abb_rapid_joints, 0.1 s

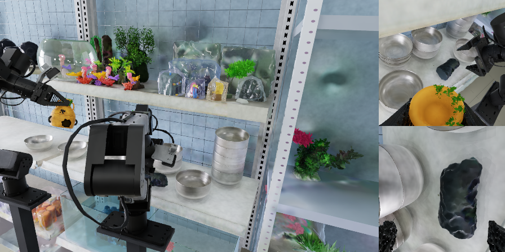R joints 21 39 31 -47 12 103, 200 -189 112, 58 1 -81, -81 -8 -58, 80. L joints 6 34 62 -70 52 19, 133 109 313, 52 -74 -42, -71 -65 26, 35. Camera -476 -515 507, 91 27 -31, 30 -95 5
T_ROB_R: MoveAbsJ [21.2,39.1,31.1,-47.5,11.7,102.6], vmax, fine, tool0;
T_ROB_R: g_MoveTo 79.8;
T_ROB_L: MoveAbsJ [5.6,34.2,61.6,-70.1,52.4,18.9], vmax, fine, tool0;
T_ROB_L: g_MoveTo 35.3;

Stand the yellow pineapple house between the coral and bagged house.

T_ROB_R: g_MoveTo 80.8;
T_ROB_L: MoveAbsJ [-20.7,38.8,68.9,-59.5,30.6,-6.6], vmax, fine, tool0;
T_ROB_L: g_MoveTo 0.2;
